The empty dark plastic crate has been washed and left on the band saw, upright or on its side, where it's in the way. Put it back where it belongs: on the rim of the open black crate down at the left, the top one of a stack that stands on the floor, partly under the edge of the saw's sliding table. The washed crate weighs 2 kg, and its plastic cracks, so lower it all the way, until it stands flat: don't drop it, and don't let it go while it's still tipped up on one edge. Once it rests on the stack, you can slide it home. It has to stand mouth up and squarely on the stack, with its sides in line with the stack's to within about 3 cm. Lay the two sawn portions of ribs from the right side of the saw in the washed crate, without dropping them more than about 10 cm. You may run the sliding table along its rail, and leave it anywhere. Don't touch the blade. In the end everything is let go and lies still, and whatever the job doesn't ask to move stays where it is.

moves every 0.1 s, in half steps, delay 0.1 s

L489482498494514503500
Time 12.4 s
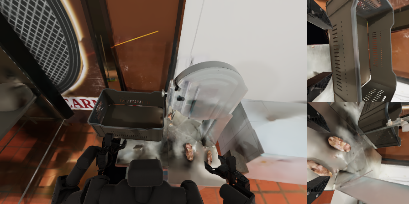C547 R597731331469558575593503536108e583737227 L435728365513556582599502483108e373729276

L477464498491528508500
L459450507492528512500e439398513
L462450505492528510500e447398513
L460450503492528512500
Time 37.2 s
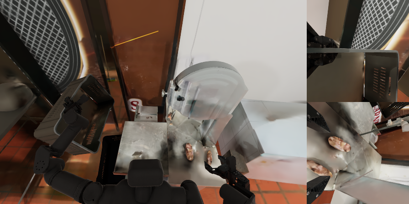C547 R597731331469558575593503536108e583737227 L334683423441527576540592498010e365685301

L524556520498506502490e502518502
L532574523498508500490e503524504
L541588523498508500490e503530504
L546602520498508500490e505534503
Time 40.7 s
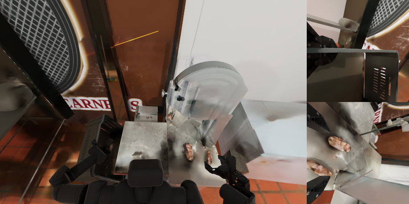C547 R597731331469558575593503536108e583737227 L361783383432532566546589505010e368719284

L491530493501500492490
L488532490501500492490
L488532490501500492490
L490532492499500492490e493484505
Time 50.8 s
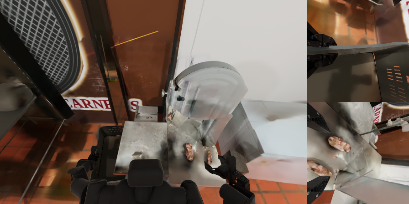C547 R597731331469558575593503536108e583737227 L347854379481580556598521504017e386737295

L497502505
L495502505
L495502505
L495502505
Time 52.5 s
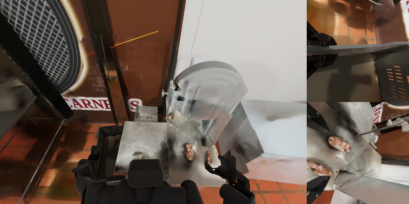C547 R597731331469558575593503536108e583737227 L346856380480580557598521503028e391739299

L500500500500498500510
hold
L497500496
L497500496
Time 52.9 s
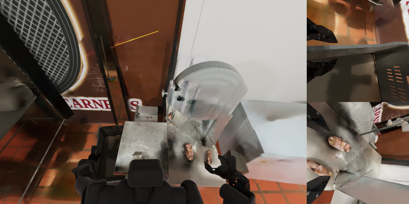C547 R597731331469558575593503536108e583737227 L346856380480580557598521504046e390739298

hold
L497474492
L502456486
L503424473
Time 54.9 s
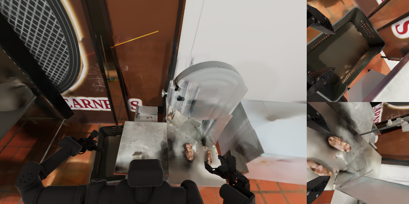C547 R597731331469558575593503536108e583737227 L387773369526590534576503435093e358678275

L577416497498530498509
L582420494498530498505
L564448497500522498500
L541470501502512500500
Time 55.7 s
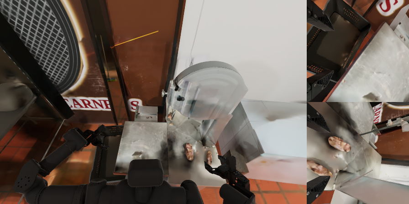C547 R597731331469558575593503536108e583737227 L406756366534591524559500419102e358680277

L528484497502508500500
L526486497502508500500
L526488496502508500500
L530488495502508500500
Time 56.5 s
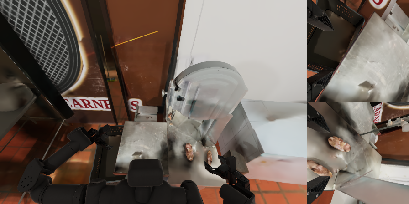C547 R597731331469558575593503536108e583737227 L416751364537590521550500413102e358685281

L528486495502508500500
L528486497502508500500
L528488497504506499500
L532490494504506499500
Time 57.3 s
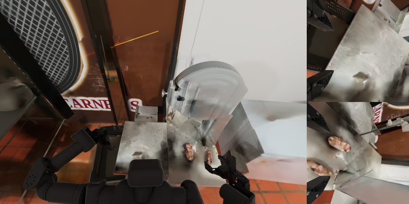C547 R597731331469558575593503536108e583737227 L427747362540589520542502409102e359690285

L530490495502508500500
L528492495502506498500
L528492495504506497500e501496508
L527494493504508499500e501494508
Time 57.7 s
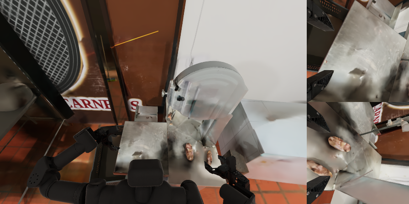C547 R597731331469558575593503536108e583737227 L433745361542588520537503407102e360693288

L527492493504508499500
L531492493504506499500
L531494493504506499500
L531492493506508497500
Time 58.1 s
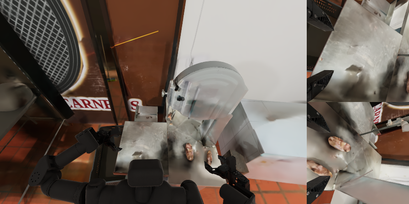C547 R597731331469558575593503536108e583737227 L438744360543588520534505406102e361693290

L529492493506508497500
L527494493504506499500
L529494493504506499500
L531494493504508497500e504498511
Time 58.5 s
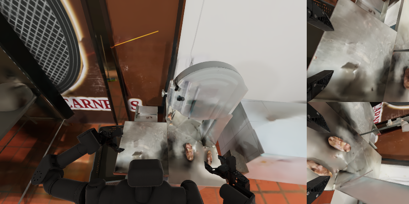C547 R597731331469558575593503536108e583737227 L444743358545587521530507405102e362695292

L531494491504508497500e502494512
L527494493504506499500
L529494493504508499500
L531494493504508497500
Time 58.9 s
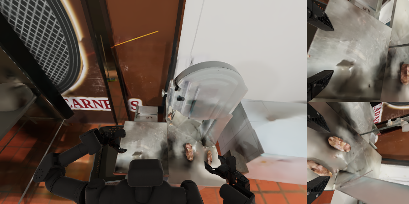C547 R597731331469558575593503536108e583737227 L449741357547586521525509404102e363695295

L529494493506506497500
L527494491504506499500
L527494491504508499500e505492515
L531492493504508497500e504488513
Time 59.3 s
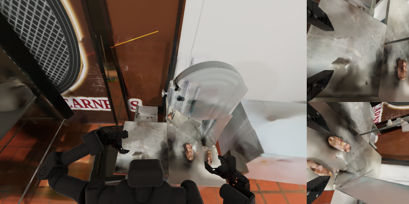C547 R597731331469558575593503536108e583737227 L456740355550584521520512403102e365697298

L527494493504506499500
L529494493504506499500
L531494491504508499500
L531494493506508497500
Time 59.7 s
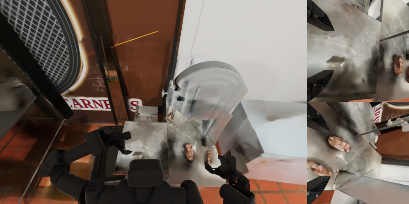C547 R597731331469558575593503536108e583737227 L461739354551583520516514402102e366697301

L529494493506506497500e504490513
L527496491504506499500e504486513
L525494494504506499500
L529494493504508497500
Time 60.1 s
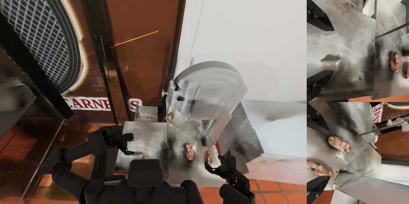C547 R597731331469558575593503536108e583737227 L466738353553582521513516402102e368696304

L529494493504508499500
L529494493504506499500
L531494491504506497500e507488517
L531492491504508497500e504482513
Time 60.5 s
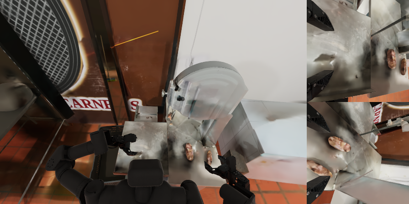C547 R597731331469558575593503536108e583737227 L473737351556580520508518402102e370697309

L526494496506506499500
L527494493506506499500
L525496490502508500500
L523496492502506500500
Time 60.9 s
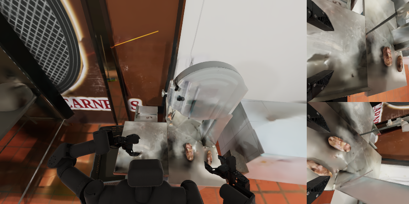C547 R597731331469558575593503536108e583737227 L478735350557580519504521402102e372695312

L520496497504504499500e504484510
L519496495504504497500e501480506
L512496498
L513498496502504500500
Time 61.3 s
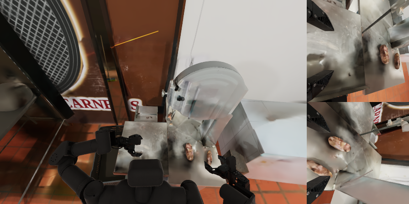C547 R597731331469558575593503536108e583737227 L482735349559579520502523403102e373694314

L514498498
L514498498
L511498496502504500500e501484504
L510496496e498480500
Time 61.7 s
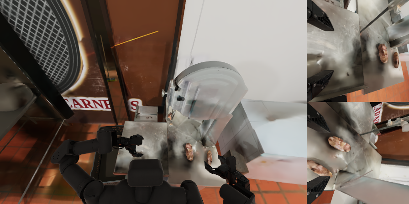C547 R597731331469558575593503536108e583737227 L485734348560578519500524403102e375694316

L504500499
L508498499
L508498499502502500500
L508498499
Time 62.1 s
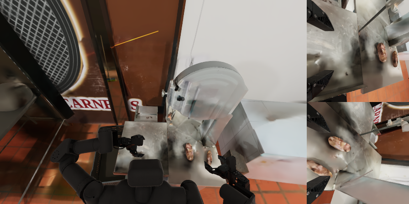C547 R597731331469558575593503536108e583737227 L486734348560578519499525403102e375692317

L508500497
L509500494500504500500e498486500
L508498497e498484498
L504500501
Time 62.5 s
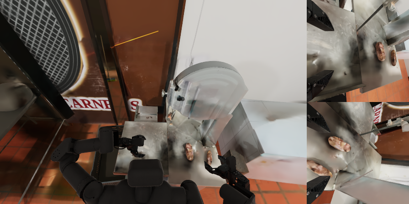C547 R597731331469558575593503536108e583737227 L487734348560578518498525403102e376691317

L506500499502502500500
L508500497
L508498497
L506500497
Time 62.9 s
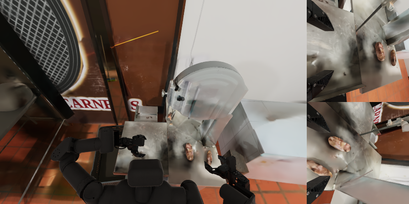C547 R597731331469558575593503536108e583737227 L488733348560577519497525403102e376690318

Le497492496
Le495492495
hold
hold
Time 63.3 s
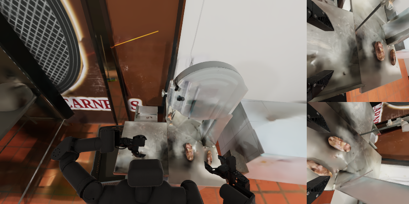C547 R597731331469558575593503536108e583737227 L489733347561577518497526403102e376689318

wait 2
Re500500500
R501502504e500498498
R503506508500502498500e499496496
R506510511502504498500e499494492
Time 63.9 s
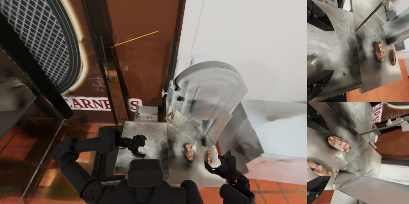C547 R598731332470558576594502535108e583736226 L489733348560577519497526403102e376689318

R505512515502506498500e498494490
R507516515500508498500e500492488
R505518517500508498500e500490488
R505518519502510498500e499488484
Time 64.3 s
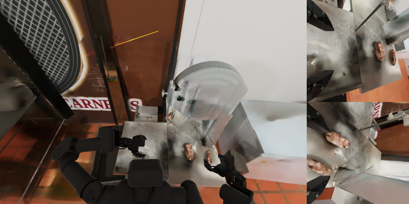C547 R599733335476558578596500530108e583735224 L489733347560577519497526403102e376689318

R505518519502510498500e499488484
R507522517500512498500e499486482
R507522515500514498500e499486482
R506522513500516500500e499484482
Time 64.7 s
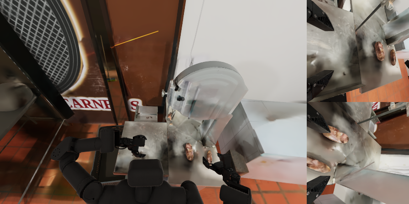C547 R601736339483557581598498522108e583733222 L489733347560577519497526403102e376689318

R506522511500516500500e499484480
R509524507500516500500e499482480
R509526505498518500500e499482482
R508528499496520503500e501482484
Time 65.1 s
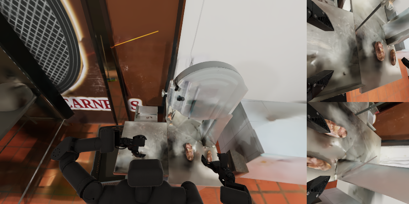C547 R603741342496556583600498507108e583729218 L489733347560577519497526403102e376689318

R507526495494520503500e501482484
R510526490494522503500e501482484
R510526486494520501500e499482484
R509526482492520503500e500484486
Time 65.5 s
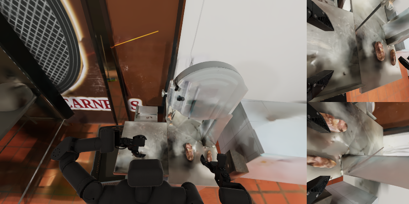C547 R605746341508559581600499491108e583726215 L489733347560577519497526403102e376689318

R508526478492520503500e500484488
R510524478492518501500e500484488
R506524477490516504500e500486490
R504520477490514504500e501488492
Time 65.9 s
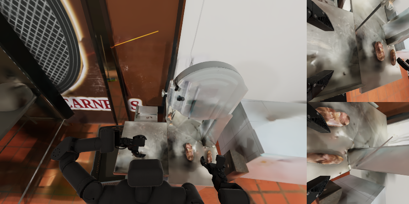C547 R607750337516562576598500479108e583723213 L489733347560577519497526403102e376689318

R506518479492512501500e501488492
R505514483494510501500e499490492
R502512486496508501500e499494494
R501508492e499496496
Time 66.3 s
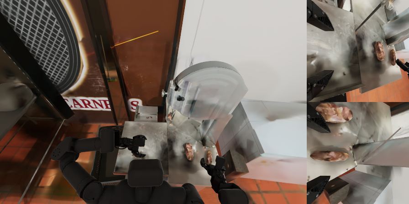C547 R608752333522566572596500471108e583722211 L489733347560577519497526403102e376689318

R499504496e500498500
hold
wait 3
R503512504e508490499
R509540517498502500500e517474495
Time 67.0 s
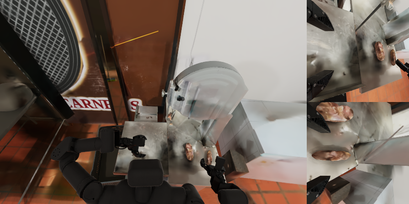C547 R609753333523566571595500469108e584720211 L489733347560577519497526403102e376689318

R505568519e528462495
R498566511e519466495
R492540499e510482496
R496512499
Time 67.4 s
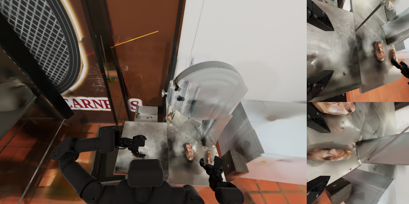C547 R610763336523567570595500469108e586716210 L489733347560577519497526403102e376689318

hold
hold
hold
R498500500500500500460
R498500500500500500460
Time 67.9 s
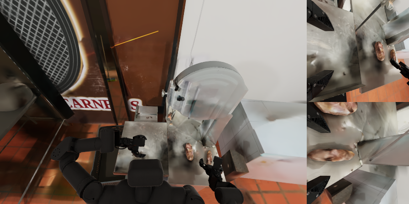C547 R610764336523567570595500469104e587715210 L489733347560577519497526403102e376689318

R500500500500500500460
R500500500500500500460
R498500500500500500460
R498500500500500500460
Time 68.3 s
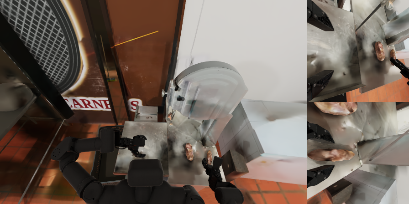C547 R610764336523567570595500469048e587715210 L489733347560577519497526403102e376689318

R500500500500500500460
R500500500500500500466
R500500500500500500471
R500500500500500500471
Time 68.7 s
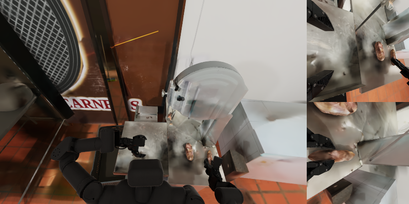C547 R610764336523567570595500469030e587715210 L489733347560577519497526403102e376689318

R500500500500500500471
R476470502
R450440503
R441420508
R443420508
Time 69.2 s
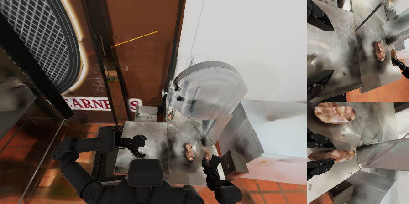C547 R601755335523568570595501468030e589714211 L489733347560577519497526403102e376689318

R468450506
R493480505
R502496500
hold
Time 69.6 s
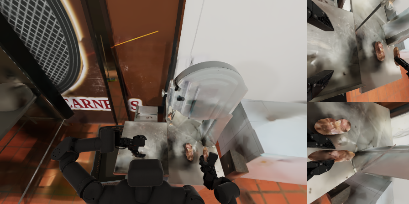C547 R597749336523567570595500469030e592712213 L489733347560577519497526403102e376689318

hold
R501496506502498498490e502498502
R495490517503490495490e516490509
R484480535503478491490e536474522
R474470551504468485490e555460537
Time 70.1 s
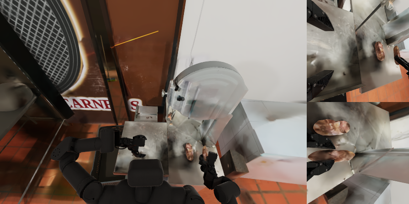C547 R596747339521566572597498474030e594710214 L489733347560577519497526403102e376689318

R459464566505458481490e566450551
R436462574504448479490e573442567
R412464576504440479490e574436585
R385468573502432479490e568432600
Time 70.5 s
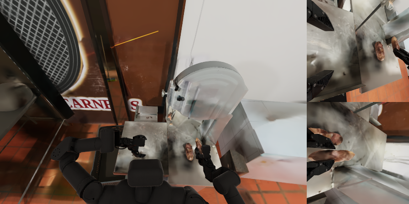C547 R585740352504562579599486506029e607700226 L489733347560577519497526403102e376689318

R360476561499426480490e563434617
R340482546499422482490e551440629
R328490524497420484490e536448634
R321500501496420487490e520456637
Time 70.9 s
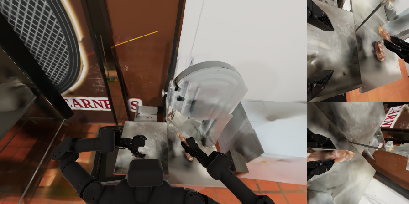C547 R551735363466564569574473562029e619687252 L489733347560577519497526403102e376689318

R326502480496422487490e507466635
R339508461494426489490e494476629
R355508450494434491490e486486618
R379508448495444493490e479492603
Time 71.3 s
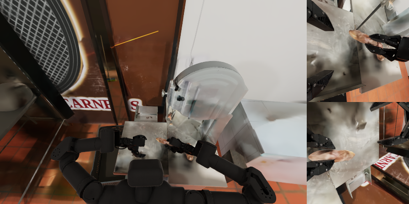C547 R518737357442570541530472591029e619681277 L489733347560577519497526403102e376689318

R402504450495452495490e478496583
R432502461495466497490e482500560
R461500476498480498490e488500535
R484500491500492500490e494500513
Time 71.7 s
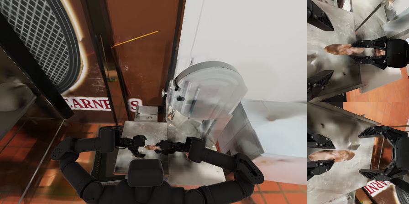C547 R503737348436573523506474596029e616681290 L489733347560577519497526403102e376689318

hold
hold
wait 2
R492490501
R486480498
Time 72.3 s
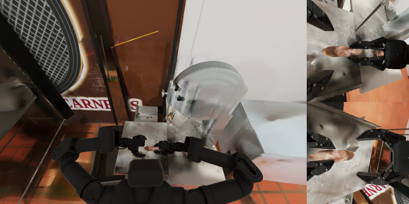C547 R502737348435573522504474597029e616680291 L489733347560577519497526403102e376689318

R482474499
R482474499
R482476499
R484474499
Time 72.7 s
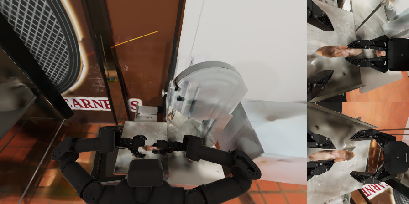C547 R498733347435573522504475597029e614679295 L489733347560577519497526403102e376689318

R490484502
R496492503
hold
hold
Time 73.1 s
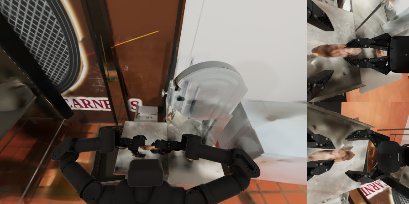C547 R496731347435573522504474597029e613677297 L489733347560577519497526403102e376689318

L500500500502500498460
L500500500502500498460
L500502498500500500460
L502500500500500500460
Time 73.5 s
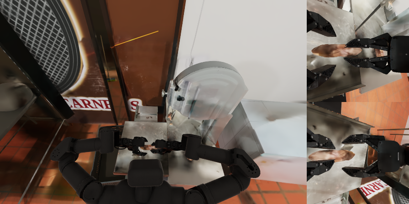C547 R496730347435573522504474597029e613677297 L489733347561577519497526404072e376689317

L502498500500500500460
L500498502500500500460
L500498502500500500460
L500500500500500500469
